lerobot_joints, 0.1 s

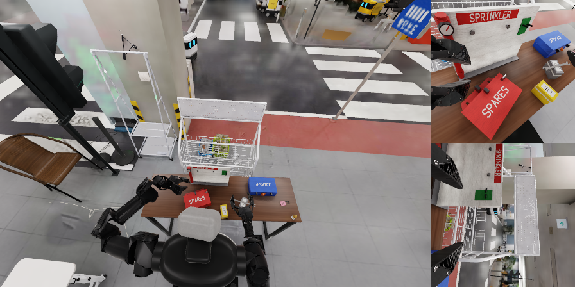R joints 42 -10 -2 -129 -9 -5 7, 413 -216 248, 98 19 2, 19 -98 2, 98. L joints -23 64 -29 -126 -9 12 -67, 441 154 254, 30 -51 -81, -77 38 -52, 31. Camera -45 -56 1357, 62 2 -79, 5 -100 1
{"right_j1.pos": 42.2, "right_j2.pos": -9.9, "right_j3.pos": -1.9, "right_j4.pos": -129.3, "right_j5.pos": -9.2, "right_j6.pos": -4.6, "right_j7.pos": 7.5, "right_grip.pos": 100, "left_j1.pos": -23.2, "left_j2.pos": 63.5, "left_j3.pos": -28.6, "left_j4.pos": -126.3, "left_j5.pos": -9.3, "left_j6.pos": 12.4, "left_j7.pos": -66.8, "left_grip.pos": 32}

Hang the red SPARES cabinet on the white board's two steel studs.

{"right_j1.pos": 42.2, "right_j2.pos": -9.9, "right_j3.pos": -1.9, "right_j4.pos": -129.3, "right_j5.pos": -9.2, "right_j6.pos": -4.6, "right_j7.pos": 7.5, "right_grip.pos": 100, "left_j1.pos": -35.8, "left_j2.pos": 54.3, "left_j3.pos": -39.7, "left_j4.pos": -115.7, "left_j5.pos": -17.6, "left_j6.pos": 1.8, "left_j7.pos": -79.7, "left_grip.pos": 31}
